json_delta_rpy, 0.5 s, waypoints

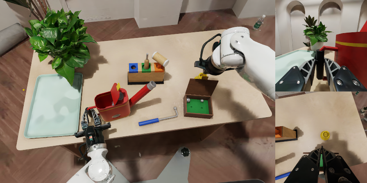R 509 -270 173, 31 -5 -95, -18 -98 0, 0. L 416 247 81, 98 21 0, 21 -98 3, 19. Camera 93 63 817, 48 -4 -88, -8 -100 0

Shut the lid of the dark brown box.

{"right": {"position": {"x": -55.6, "y": 10.8, "z": -17.2}, "rotation": {"roll": 0.0, "pitch": 0.4, "yaw": 0.0}}, "left": {"position": {"x": 0.1, "y": 0.1, "z": 0.0}, "rotation": {"roll": 0.1, "pitch": 0.9, "yaw": -0.1}, "grip": 0.00}}
